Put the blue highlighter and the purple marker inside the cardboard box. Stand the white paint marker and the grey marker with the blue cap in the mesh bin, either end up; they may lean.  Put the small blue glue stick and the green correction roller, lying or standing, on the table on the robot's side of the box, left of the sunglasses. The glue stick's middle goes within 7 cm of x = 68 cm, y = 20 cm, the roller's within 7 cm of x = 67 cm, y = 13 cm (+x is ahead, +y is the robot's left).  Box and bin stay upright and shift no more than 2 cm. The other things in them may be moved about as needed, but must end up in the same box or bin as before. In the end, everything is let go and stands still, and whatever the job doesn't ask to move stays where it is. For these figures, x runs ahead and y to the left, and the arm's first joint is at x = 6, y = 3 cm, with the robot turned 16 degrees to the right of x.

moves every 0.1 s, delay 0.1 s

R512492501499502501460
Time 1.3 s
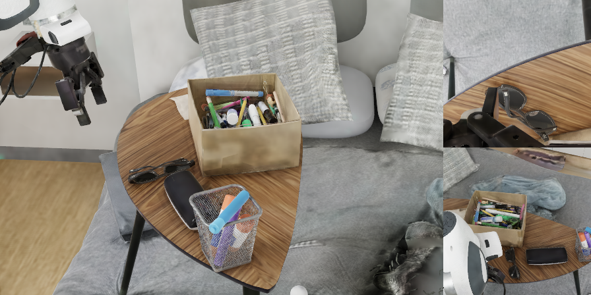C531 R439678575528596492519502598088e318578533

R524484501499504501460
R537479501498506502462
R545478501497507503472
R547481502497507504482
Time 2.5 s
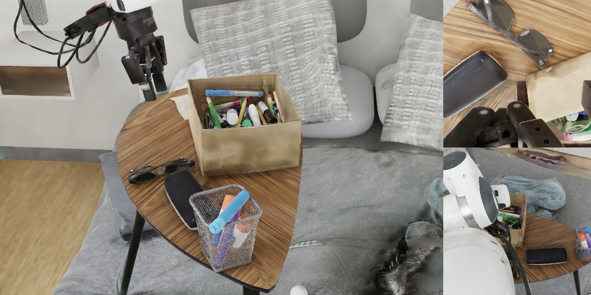C531 R471665575523596482533509594047e351582532

R552495507498507504500
R553498508497507504500
R553500507497508504500
R551501506497508504500
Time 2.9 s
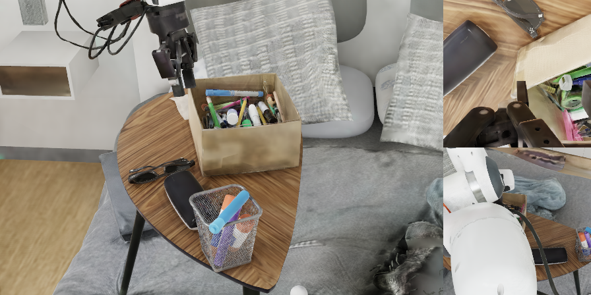C531 R485664576519596479538512592047e367589532

R540502505498506503500
R534503505498506502500
R529503503498505502500
R526501502498505501500
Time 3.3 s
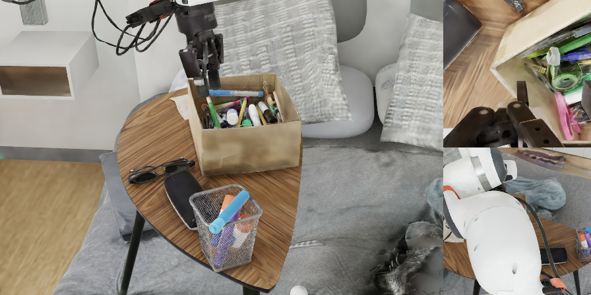C531 R497665577516596477542514589047e380599536

R523501502498505501500
R520501501498504501500
R517501501498504501500
R515501500498503501500
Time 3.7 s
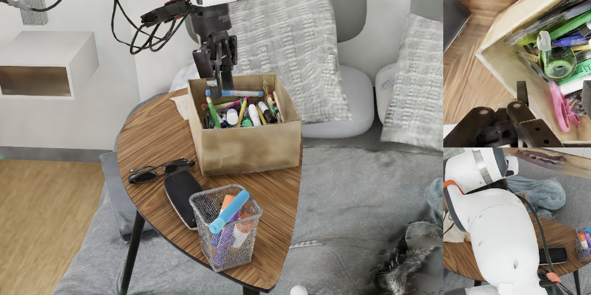C531 R502666578514596476545515588047e386605539

R513500500497503501500
R513500500497503501500
R512500500497502501500
R509500499
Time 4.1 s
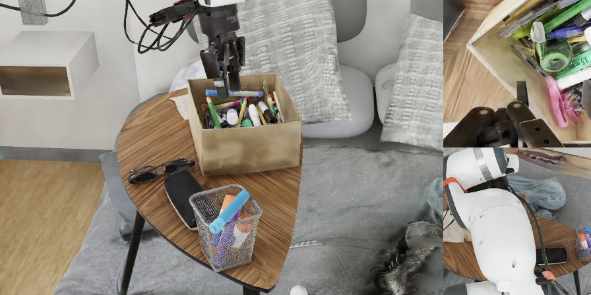C531 R505667578513596475547516587047e389610541

R506499498
R504498497
R502497497
R501497497
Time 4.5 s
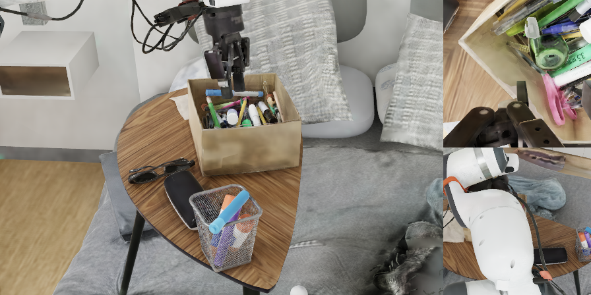C531 R507667579513596475548516587047e391613543

R500498497
R501499498
hold
hold
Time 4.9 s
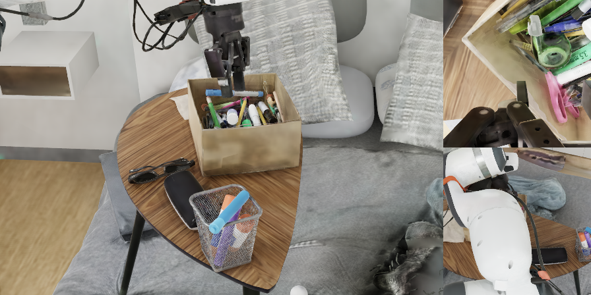C531 R507667578512596474548518586047e391613544

hold
hold
hold
hold
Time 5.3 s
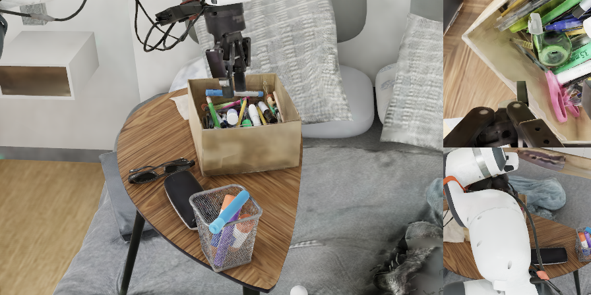C531 R507667578512596473547518586047e392614544

hold
R498515501
R497530502500502500500
R497532503
R500540500
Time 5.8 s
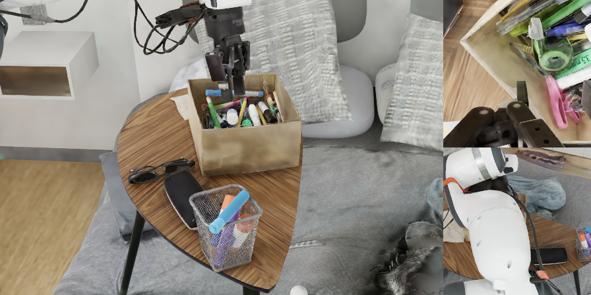C531 R506671578511595472546520586047e392615544

R502544496501503499500
R502535495502503499500
R502532492502503498500
R502529492502503498500
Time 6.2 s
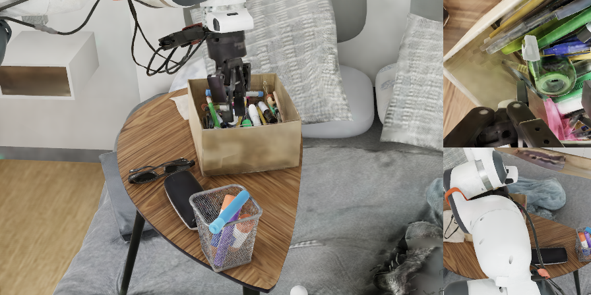C531 R507681578510595472546521586047e393616543

R501526493502503498500
R501524494502503498500
R500520496502503497500
R500516497501503497500
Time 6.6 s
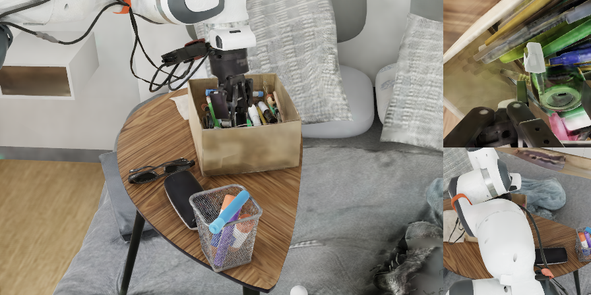C531 R508689575509596472547520586047e394616542

R499511498501502497500
R499506499501502498500
R499504500502502498500
R499503500502503498500
